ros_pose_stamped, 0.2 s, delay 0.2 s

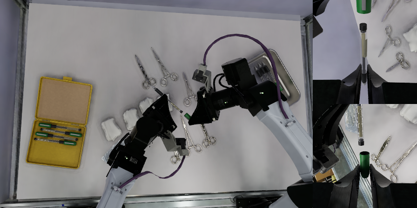R 326 -7 145, -22 78 -59, 45 -46 -77, 15. L 388 81 146, 59 -68 -44, -35 28 -90, 7. Camera 303 199 850, 10 -13 -99, -1 -99 13
right_pose: {position: {x: 0.3258, y: -0.0065, z: 0.1453}, orientation: {x: -0.853, y: -0.258, z: -0.010, w: 0.453}}
right_gripper: {position: 0.0147}
left_pose: {position: {x: 0.3878, y: 0.0813, z: 0.1460}, orientation: {x: -0.329, y: 0.782, z: -0.503, w: 0.167}}
left_gripper: {position: 0.0071}

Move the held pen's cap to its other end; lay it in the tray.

right_gripper: {position: 0.0000}
left_pose: {position: {x: 0.3885, y: 0.0782, z: 0.1438}, orientation: {x: -0.331, y: 0.782, z: -0.501, w: 0.167}}
left_gripper: {position: 0.0000}
